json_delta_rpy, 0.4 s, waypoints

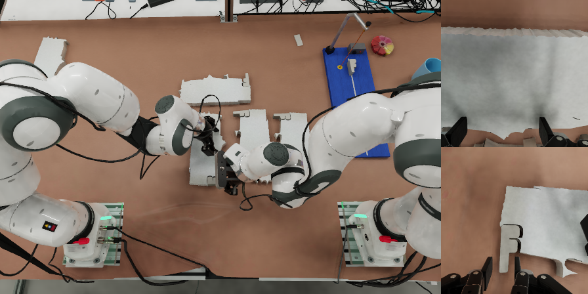R 145 31 51, -1 43 -90, 100 3 0, 32. L 312 53 30, -1 -40 -91, 100 -3 0, 88. Camera -64 18 1047, 33 2 -94, -1 -100 -2

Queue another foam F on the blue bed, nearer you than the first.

{"right": {"position": {"x": -0.8, "y": 0.0, "z": -27.4}, "rotation": {"roll": 0.1, "pitch": 0.3, "yaw": 1.0}}, "left": {"position": {"x": -0.8, "y": 0.1, "z": -8.0}, "rotation": {"roll": 0.2, "pitch": 0.2, "yaw": 0.1}}}
